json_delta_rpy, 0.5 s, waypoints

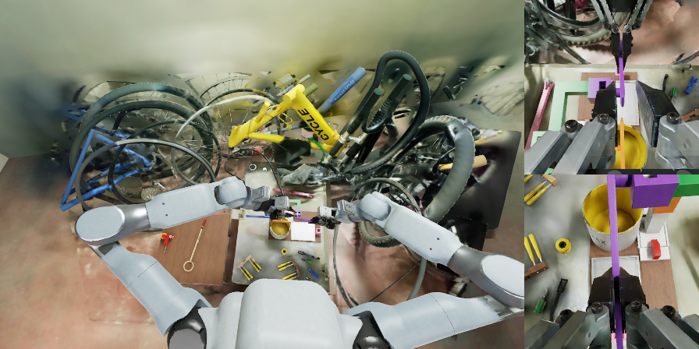R 377 -146 173, 2 61 -79, 100 -2 1, 5. L 377 -64 279, 2 -74 -68, -100 0 -2, 17. Camera 79 34 1187, 46 3 -89, 5 -100 -1

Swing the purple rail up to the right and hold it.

{"right": {"position": {"x": -0.3, "y": -2.5, "z": 15.5}, "rotation": {"roll": -3.0, "pitch": 0.0, "yaw": 0.0}, "grip": 0.03}, "left": {"position": {"x": 0.3, "y": 0.2, "z": 0.1}, "rotation": {"roll": -0.1, "pitch": 0.0, "yaw": 0.0}}}
